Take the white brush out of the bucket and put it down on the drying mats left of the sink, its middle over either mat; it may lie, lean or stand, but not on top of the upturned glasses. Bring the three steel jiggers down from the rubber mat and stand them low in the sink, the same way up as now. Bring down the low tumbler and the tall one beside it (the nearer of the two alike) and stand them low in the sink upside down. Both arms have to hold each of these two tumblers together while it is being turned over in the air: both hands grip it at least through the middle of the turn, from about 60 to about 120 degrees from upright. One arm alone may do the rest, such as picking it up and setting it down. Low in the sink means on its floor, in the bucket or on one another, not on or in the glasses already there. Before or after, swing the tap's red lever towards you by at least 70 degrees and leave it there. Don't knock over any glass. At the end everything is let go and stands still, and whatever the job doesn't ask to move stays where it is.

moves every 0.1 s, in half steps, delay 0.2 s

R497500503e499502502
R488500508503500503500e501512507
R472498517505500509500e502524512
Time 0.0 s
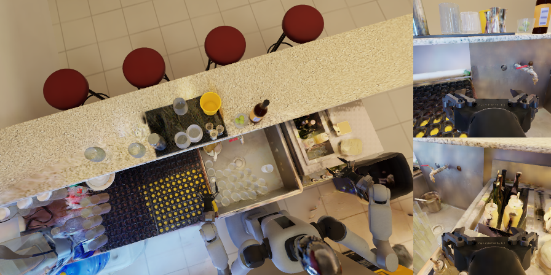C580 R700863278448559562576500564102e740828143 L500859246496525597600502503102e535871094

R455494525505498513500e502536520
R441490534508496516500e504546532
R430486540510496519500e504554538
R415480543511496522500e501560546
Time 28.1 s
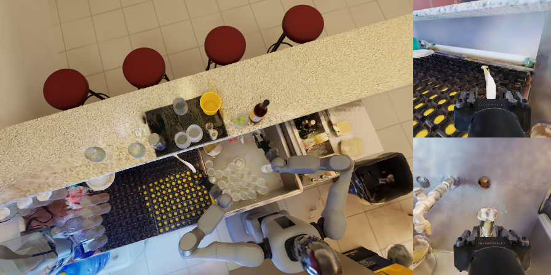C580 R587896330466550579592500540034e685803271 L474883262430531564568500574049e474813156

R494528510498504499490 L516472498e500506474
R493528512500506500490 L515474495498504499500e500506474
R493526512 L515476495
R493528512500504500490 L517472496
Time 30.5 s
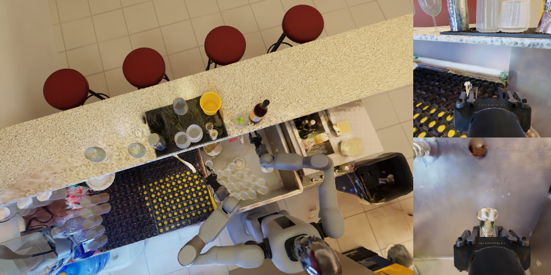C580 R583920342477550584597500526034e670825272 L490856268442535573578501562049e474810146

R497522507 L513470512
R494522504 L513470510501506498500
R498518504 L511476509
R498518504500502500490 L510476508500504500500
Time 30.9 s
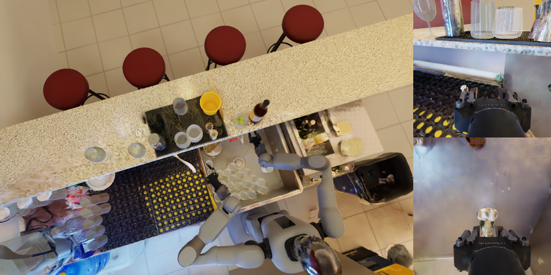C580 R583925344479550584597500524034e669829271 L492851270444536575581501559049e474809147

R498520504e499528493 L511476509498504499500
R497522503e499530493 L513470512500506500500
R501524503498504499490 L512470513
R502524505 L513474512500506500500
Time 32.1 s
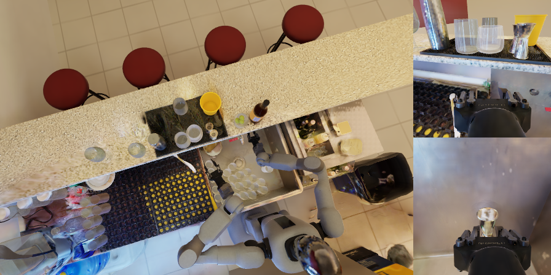C580 R584937347481551584598500522034e667841268 L500838275453539579586501551049e474806149

R498518499 L509476510
R502518501e504524491 L509476510500504500500
R500520500e505526489 L509476510500506500500
R504526500 L510470513
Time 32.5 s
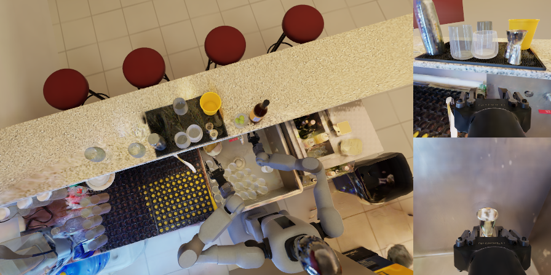C580 R584940347482550584598500521034e666844267 L502833278456540580588501548049e474805150

R506524500 L511472511500504500500
R502522501 L513472512500506500500
R500522500 L510470513500506500500
R500518500 L509476510
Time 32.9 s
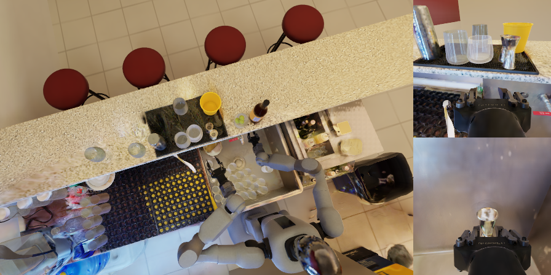C580 R586945348482551584598500521034e666848266 L505828280459540582590501545049e474803152

R501518498 L509476510500504500500
R499520497e503524488 L511476511498506499500
R501522498e503526486 L509470515
R503526499 L509470515501504498500
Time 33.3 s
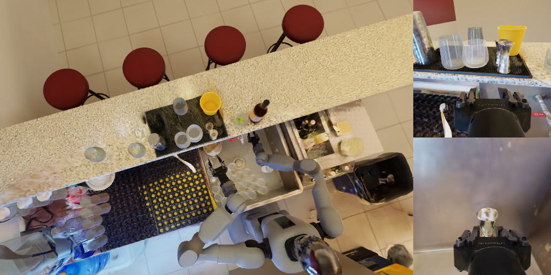C580 R586949348482550584598500521034e665850264 L507824281462542583591501541049e474802153

R506522502 L510472513498506499500
R500522500 L508472512
R498518499 L506476511501504498500
R498518499 L506478511499504497500
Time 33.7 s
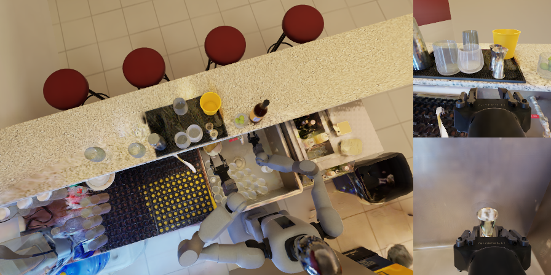C580 R587953348482551584598500521034e665854262 L510819284465543583592501538049e475800155

R498520499 L505476513496504498500
R501524498e498526484 L506472517496504498500
R501526498e499528482 L506472517496504498500
R503530497 L506472517496504498500
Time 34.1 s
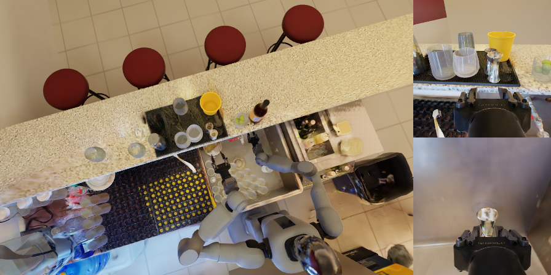C580 R588957349482550584598500521034e664857260 L512815286469545584594500535049e475798158

R501524498 L506474517
R496522498 L501478518496502498500
R496520500 L501484520493504497500
R496520498 L496480520493502495500e509470510
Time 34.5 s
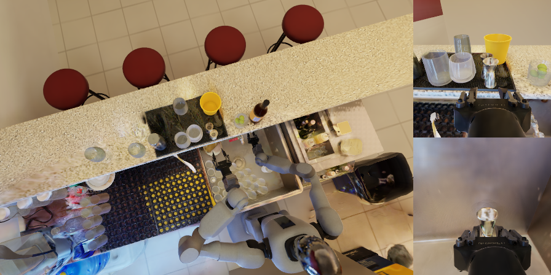C580 R588962349482551584598500521034e662862258 L514811290471548583595500533049e476794161

R498518499 L497482518495502496500e508466507
R498516499 L496486516494500498500
R498516499e497518486 L497492514494500498500
R496514498e500518485 L497490514496502498500
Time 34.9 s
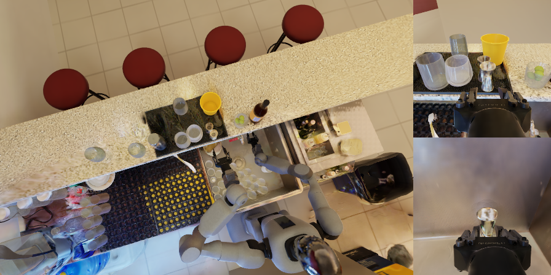C580 R588966349482551584598500521034e660864255 L514808293474553581595499531049e477789164

R498512495 L496492509
R497510497 L496492509496500498500e507476503
R494510498 L498494510494500498500e509470504
R494510498 L493494512496500500500
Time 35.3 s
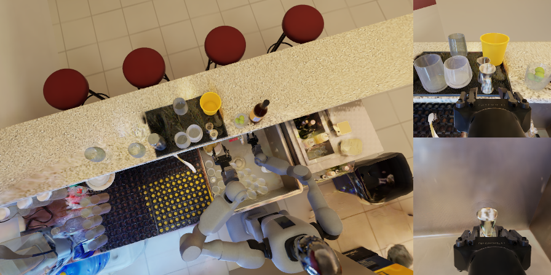C580 R589968349482551584598500521034e659867253 L513807295475555580595499530049e478787166

R494510498 L494500510494500498500
R496510498 L496500509
R497510497 L494496510496500498500
R497510497 L495498511494500500500e511474505
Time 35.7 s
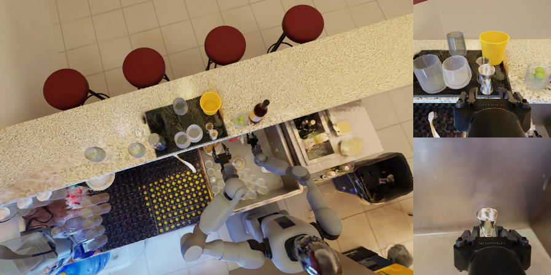C580 R589971349482551584598500521034e658868252 L513806297476559577595499530049e480782167

R494510498 L495498511e512470503
R496510498 L494494510496500498500
R496510498e497514486 L494498510494500498500
R496510498e497514486 L494496510494500498500
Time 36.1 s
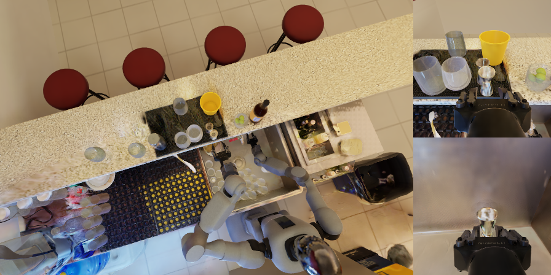C580 R589972349482551584598500521034e656870251 L513806299476561576595500530049e482779168

R497512497 L494498509
R495504496 L496498505
R496500498 Le503490497
R496500498 Le503490497
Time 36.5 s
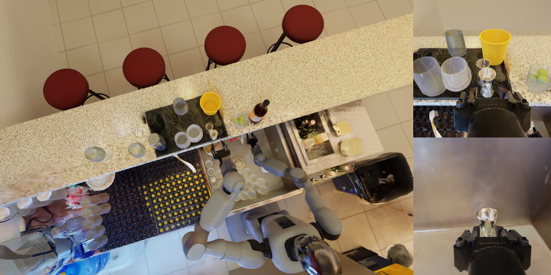C580 R589974349482551584598500521034e655872248 L512805300477564573595500530049e483777170

hold
hold
R496500498
R496500498
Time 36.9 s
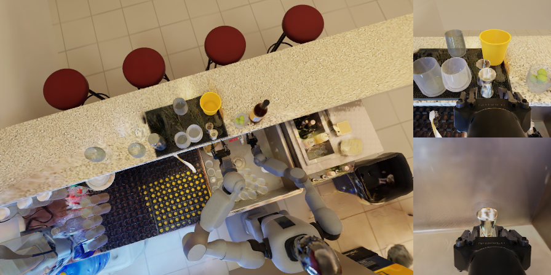C580 R589974349482551584598500521034e655872248 L512805301477564573595500530049e483776170

hold
hold
hold
hold
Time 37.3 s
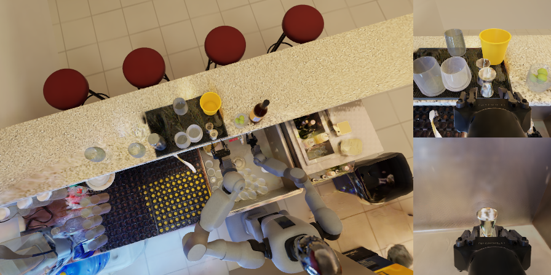C580 R588974349482551584598500521034e655872248 L512806301477564573595500530049e483776170

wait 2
R500500500500498500522 L498508510
R500500500500498500522 L494514519
R503500499500500500520 L493524523
R502500501500500500507 L493524523
L496518516
R504494491 L497516514
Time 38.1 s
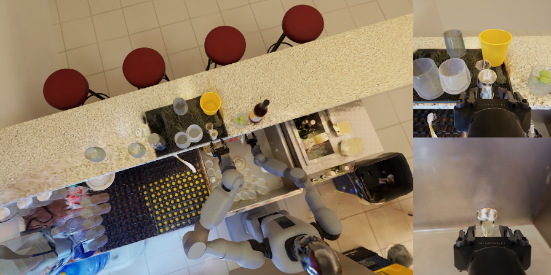C580 R588974348481551584598500521054e655872248 L511808304477564574595500530049e484776172

R506488481 L495520517e508490507
R504484476 L494526521e509490510
R498488480 L492516514
R497484481 L494512515
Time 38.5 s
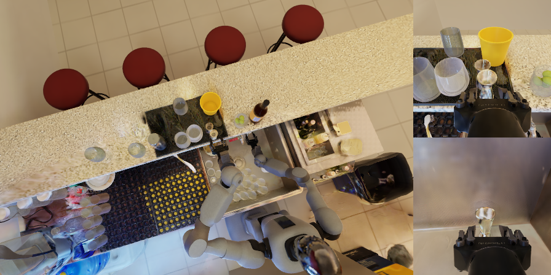C580 R589973346482551584598500521055e659871250 L510811308477564574595500530049e484776173

R499478482e533496505 L495520517
R499474482e536494506 L494522519
R499480480495500502500 L493522517
R494476483 L495516511e509488506
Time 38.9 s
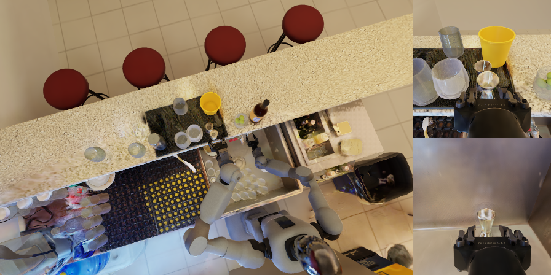C580 R590969343481550584598500522055e664869251 L509814311477564574595500530049e485775175

R495468491496500500500 L498512506e508482501
R493468491 L498502504
R493468491497500501500 L498504504
R493472491496500500500 L500504504
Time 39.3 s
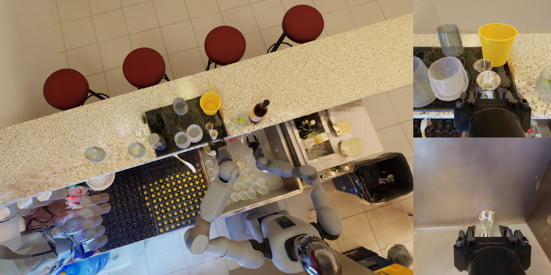C580 R590965340482553583598500522055e669867254 L508816313477564573595500530049e486774176

R494470493 L501504503498500499460
R493466495496502500500 L502506501498500499460
R493468495 L500506500498500499462e508484497
R491468496496500500500e516492504 L500506500498500499466e508482497
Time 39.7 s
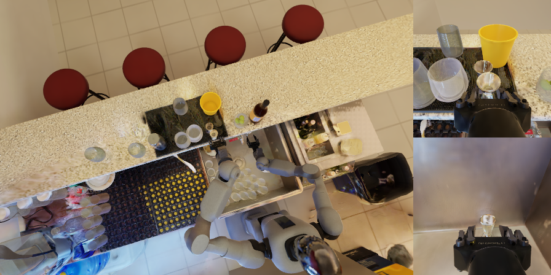C580 R589959338482555582598500521055e673864256 L508816314477564573595500530037e486773177

R493470495e518492503 L501506498498500499466
R495472496496500500500 L501506498500500500466
R494474493 L501502498
R494468498496500500500 L501496498
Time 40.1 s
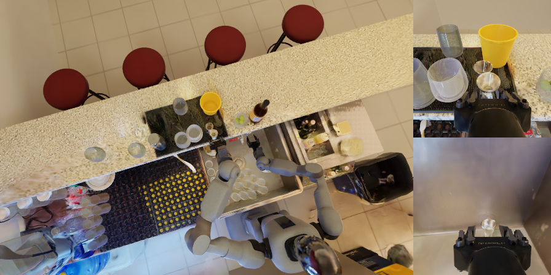C580 R588954337483557580598500521055e675861257 L508816314477564573595499530036e487771176

R493470495 L501492498e510480496
R493468497497502501500 L500490500e510478496
R495474496496502498500 L497488501
R494476498 L497484501
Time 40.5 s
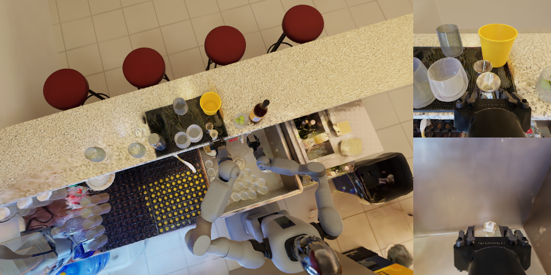C580 R587949336483560579598500521055e677858259 L508816314478565573595499530036e488770176

R496478500497500501500 L499484502
R492456493494500500500 L506468491
R489428489490500498500 L512454481
R485442494 L512460487
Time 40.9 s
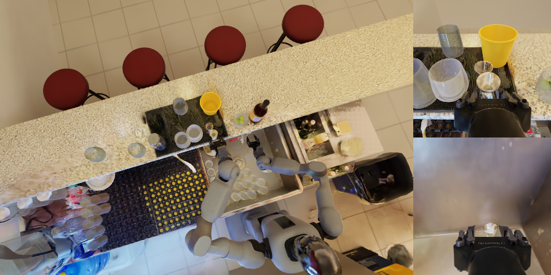C580 R587944335484562577598500520055e678856260 L508815313477565573595499530036e488769175

R491474501e507500499 L503482497
Re503510493 L500494500
L500494500
L500494500
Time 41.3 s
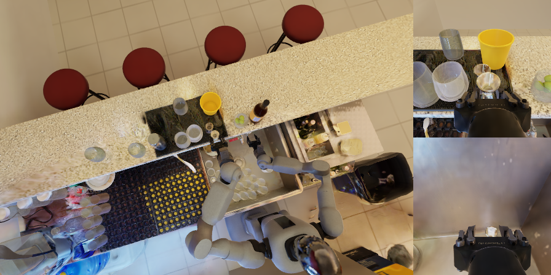C580 R585936334484564575598500521055e680853262 L509810311477565573595499530036e489767174

L500494500
L500494500
L502496501
hold
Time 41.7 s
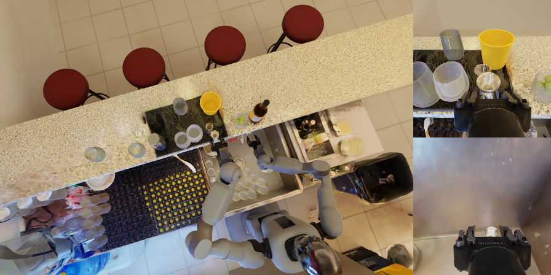C580 R585936334484565575598500520055e680853261 L509810311477564573595500530036e489767174

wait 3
R502490494 L506500490
R502478490502496501500 L511500479
R500470489501494503500 L511500474
R502468490501494503500 L511500474
